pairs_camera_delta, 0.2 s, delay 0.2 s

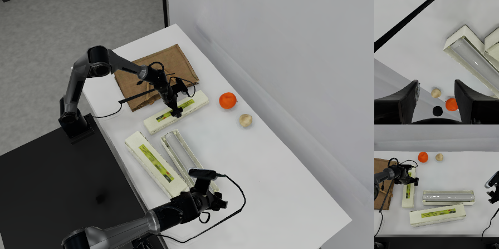R 74 232 906, 35 10 93, -92 -13 36, 49. L -60 -82 1304, 22 42 88, -44 -76 47, 99. Camera 1157, 0 -51 -86

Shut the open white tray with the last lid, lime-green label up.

R: position x=+7 y=+2 z=-19 rotation rx=+0.6 ry=+4.7 rz=+1.8 grip=-1 | L: position x=+9 y=-13 z=+10 rotation rx=+1.5 ry=-1.9 rz=-7.2 grip=+1
